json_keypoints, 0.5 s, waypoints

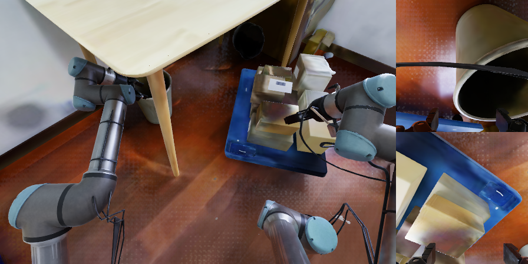R 367 -453 418, 47 -2 -88, 2 100 -1, 87. L 837 40 306, 8 -69 -72, 99 -1 12, 76. Camera 81 54 992, 52 -21 -83, -37 -93 0
{"right": {"points": [310.1, -449.8, 523.9, 365.6, -506.0, 418.9, 368.2, -399.1, 417.5]}, "left": {"points": [827.7, 123.2, 391.6, 884.8, 39.6, 311.3, 789.6, 40.7, 299.7]}}

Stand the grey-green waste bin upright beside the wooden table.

{"left": {"points": [817.8, 93.1, 341.6, 855.8, 6.9, 260.3, 790.5, 11.3, 251.9]}}
